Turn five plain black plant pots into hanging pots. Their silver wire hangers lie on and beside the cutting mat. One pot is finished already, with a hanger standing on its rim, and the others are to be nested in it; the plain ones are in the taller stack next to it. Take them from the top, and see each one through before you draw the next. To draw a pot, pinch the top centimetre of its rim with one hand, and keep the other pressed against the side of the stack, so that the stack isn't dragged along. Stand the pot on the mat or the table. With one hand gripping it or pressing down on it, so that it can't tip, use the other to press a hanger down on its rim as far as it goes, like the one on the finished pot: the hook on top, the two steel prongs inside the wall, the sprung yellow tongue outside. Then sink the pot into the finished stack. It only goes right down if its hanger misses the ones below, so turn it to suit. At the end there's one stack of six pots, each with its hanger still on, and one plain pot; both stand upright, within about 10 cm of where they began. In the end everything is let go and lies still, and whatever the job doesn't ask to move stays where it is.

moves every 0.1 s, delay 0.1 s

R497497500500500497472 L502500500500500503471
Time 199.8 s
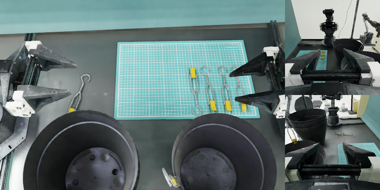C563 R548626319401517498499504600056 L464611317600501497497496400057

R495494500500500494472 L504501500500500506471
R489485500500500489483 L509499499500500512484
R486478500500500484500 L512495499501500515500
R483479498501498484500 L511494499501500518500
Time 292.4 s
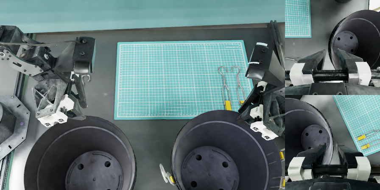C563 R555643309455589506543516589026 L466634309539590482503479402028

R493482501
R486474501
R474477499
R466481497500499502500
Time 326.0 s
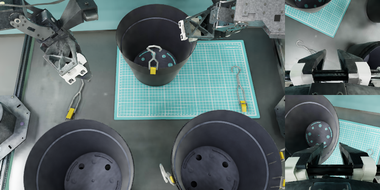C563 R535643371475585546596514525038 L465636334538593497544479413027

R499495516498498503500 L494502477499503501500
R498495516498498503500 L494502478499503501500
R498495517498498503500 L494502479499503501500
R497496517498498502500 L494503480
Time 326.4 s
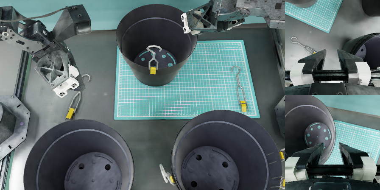C563 R536643376473587542595516527038 L462636326538593495542479412027

R497498517498498502500 L495503480500502502500
R496498515499498502500 L495503481
R496498514499498502500 L495503483500503502500
R495498513499498502500 L495503484
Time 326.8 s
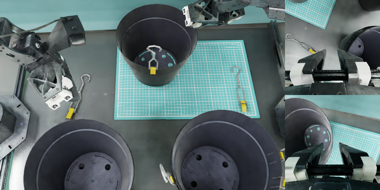C563 R537644380471588539594518528038 L460636320537593495540479411027

R495498513499498502500 L495504484
R495497511 L496504485499502501500
R495497508 L497504486
R495497505 L497504487
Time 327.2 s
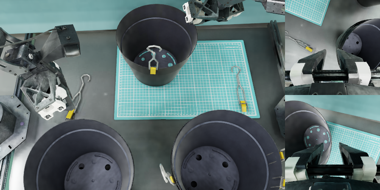C563 R537644383470588537594519529038 L457636315537593494538479410027

R495496505 L497503486500502502500
R495496505 L498503490
R496496505 L499504492
R497498503 L499503493
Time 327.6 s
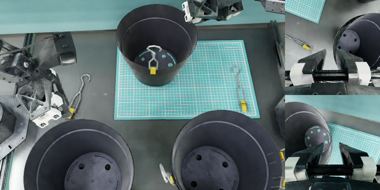C563 R536644383470588537593520530038 L456636311536593493536479409027

R498498502 L499504492
R499499501 L498504491
L498504491500501501500
L499503493
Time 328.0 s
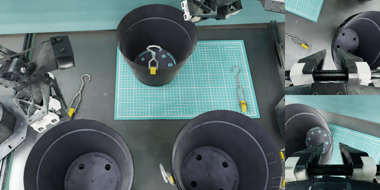C563 R536644384469588537593520530038 L455636309536593493537479409027

L500503495
L500504496
L500504497
L501503498
